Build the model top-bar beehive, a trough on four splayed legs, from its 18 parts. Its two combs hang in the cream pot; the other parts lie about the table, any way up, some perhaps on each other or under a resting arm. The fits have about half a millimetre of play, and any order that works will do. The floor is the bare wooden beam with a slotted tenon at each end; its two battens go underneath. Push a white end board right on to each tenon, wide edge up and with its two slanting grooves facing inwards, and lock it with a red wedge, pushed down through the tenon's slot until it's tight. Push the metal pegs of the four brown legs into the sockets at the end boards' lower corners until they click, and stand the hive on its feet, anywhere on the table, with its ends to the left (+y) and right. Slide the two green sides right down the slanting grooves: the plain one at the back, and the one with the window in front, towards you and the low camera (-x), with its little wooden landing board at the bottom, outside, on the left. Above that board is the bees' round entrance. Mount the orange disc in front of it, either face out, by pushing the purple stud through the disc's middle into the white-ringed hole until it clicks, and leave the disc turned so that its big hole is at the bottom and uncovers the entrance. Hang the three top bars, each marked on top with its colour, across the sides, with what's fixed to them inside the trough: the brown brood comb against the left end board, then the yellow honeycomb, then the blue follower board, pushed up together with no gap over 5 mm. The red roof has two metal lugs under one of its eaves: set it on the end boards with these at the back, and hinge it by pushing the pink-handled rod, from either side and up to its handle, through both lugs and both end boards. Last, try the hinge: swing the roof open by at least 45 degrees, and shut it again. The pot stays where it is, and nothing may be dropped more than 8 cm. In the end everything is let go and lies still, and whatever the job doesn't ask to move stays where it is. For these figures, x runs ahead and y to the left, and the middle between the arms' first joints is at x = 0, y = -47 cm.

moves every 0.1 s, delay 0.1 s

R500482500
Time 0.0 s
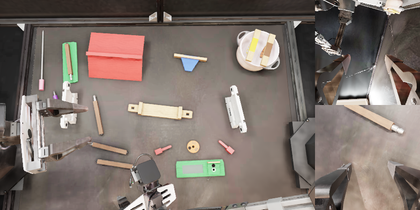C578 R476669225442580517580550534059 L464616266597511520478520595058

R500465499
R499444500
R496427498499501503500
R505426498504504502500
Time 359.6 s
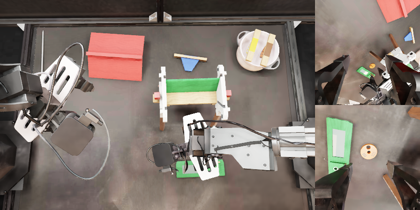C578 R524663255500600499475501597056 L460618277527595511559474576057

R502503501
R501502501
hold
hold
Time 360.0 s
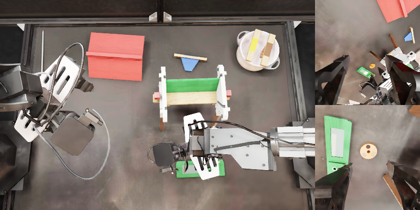C578 R524664255500600500475500597056 L460618277527595511559474576057

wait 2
R499502501501499500500
R500505500501498500500
R500507500
R500507499500497500500
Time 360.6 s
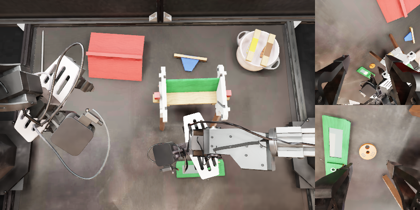C578 R524665256500600501474500597056 L460618277527595511559474576057

R500507499500496500500
R500507499500497500500
R500507499500497499500
R501508499500497499500
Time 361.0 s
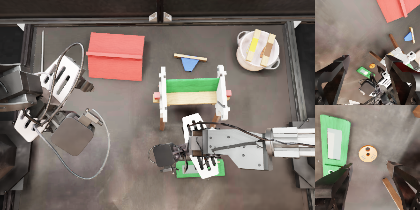C578 R524667256501600501472500596056 L460618277527595511559474576057

R500506500500497500500
R500507499
R500508499
R500506499
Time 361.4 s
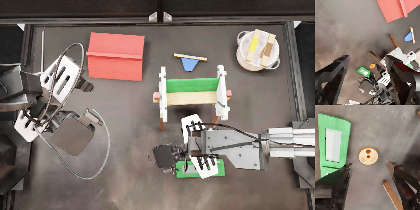C578 R524670256501600501470500595056 L460618277527595511559474576057

R500507499
R500507499
R500507500
R501507499
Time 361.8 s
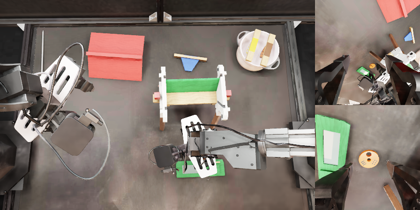C578 R524672256501600501470500595056 L460618277527595511559474576057

R500506499
R501505499
R500504500
R500503499
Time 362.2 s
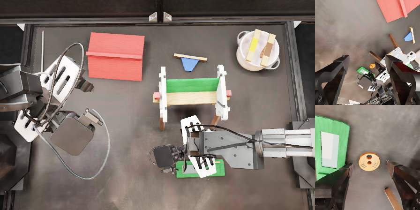C578 R524674256501600501470500595056 L460618277527595511559474576057

R501504499
R500504500
R500504500
R500500500
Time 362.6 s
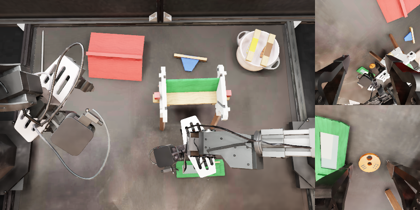C578 R524675256501600501470500595056 L460618277527595511559474576057

hold
R501499501
R500498501
R500497501
R500497501
R501497501500500500460
R500498500500500500460
R499498501500500501460
R500498500500500501466
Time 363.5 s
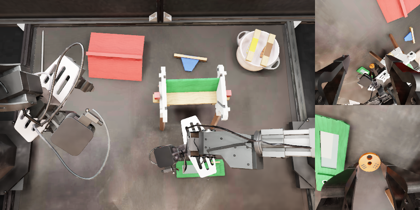C578 R525675256501600501470500595035 L460618277527595511559474576057

R499498499500500501466
R500498500500500500466
hold
R499498500
R498498500
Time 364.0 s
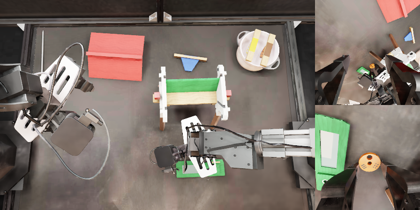C578 R525675256501600501470500595035 L460618277527595511559474576057

R498498500
R498498500
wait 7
R500482500
R500465500
R500448499500502501490
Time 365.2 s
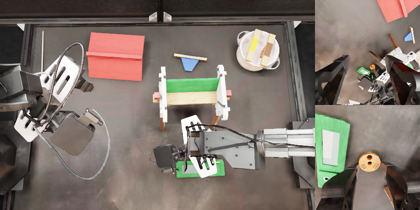C578 R525669256501600501470500595035 L460618277527595511559474576057

R501441498500503501490
R502441495500510500490
R505446493500516500490
R506462490499520500490
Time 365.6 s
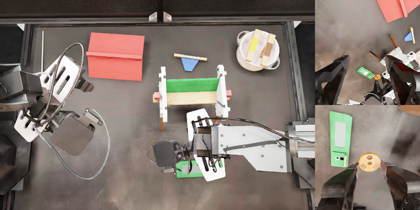C578 R525648255501600501481499598035 L460618277527595511559474576057

R506475490499521500490
R506486490499521499490
R505492490500521500490
R505498490500522500490
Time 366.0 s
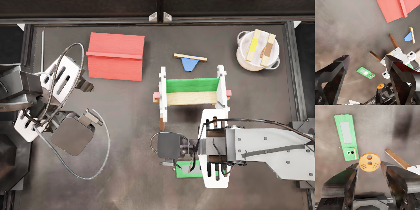C578 R527641253501600501505499600035 L460618277527595511559474576057

R506500489500522500490
R507503490499521499490
R508505491499521499490
R509505490500521499490
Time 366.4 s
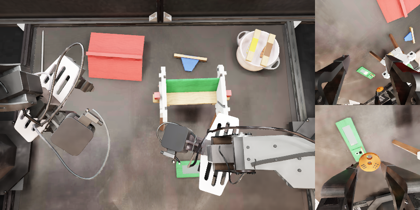C578 R528640250499600500536500593035 L460618277527595511559474576057

R509506490500521498490
R509506489500521498490
R509506490500521498490
R510506490500521498490
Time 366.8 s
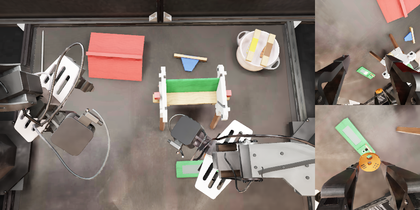C578 R530640247500600500561500579035 L460618277527595511559474576057

R509505491500522499490
R509505491500522499490
R509506491500521499490
R510507491500521498490
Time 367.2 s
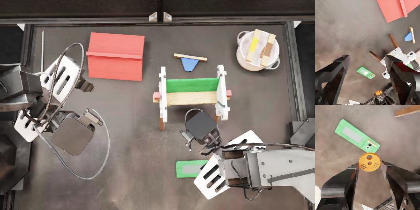C578 R532639244499600500581501558035 L460618277527595511559474576057

R509507491500521498490
R509507491500521498490
R508509492500521499490
R509513491500521498490
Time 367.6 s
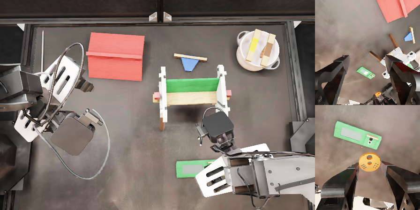C578 R534640242499600499594501533035 L460618277527595511559474576057

R509517491500521498490
R509529492500519498490
R509541494500517498490
R508537496500511497490
